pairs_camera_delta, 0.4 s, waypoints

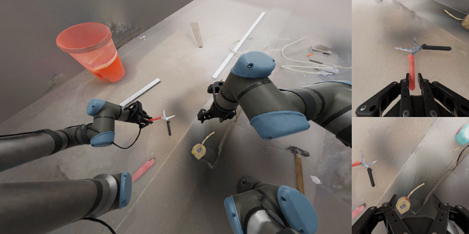R 173 21 502, 1 43 90, 100 -3 1, 87. L -167 22 664, 55 21 81, 28 87 -41, 27. Camera 620, -1 -43 -90

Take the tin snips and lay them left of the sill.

R: position x=+0 y=+0 z=+0 grip=+1 | L: position x=+0 y=+6 z=+12 rotation rx=-0.1 ry=+0.0 rz=-0.1 grip=-27
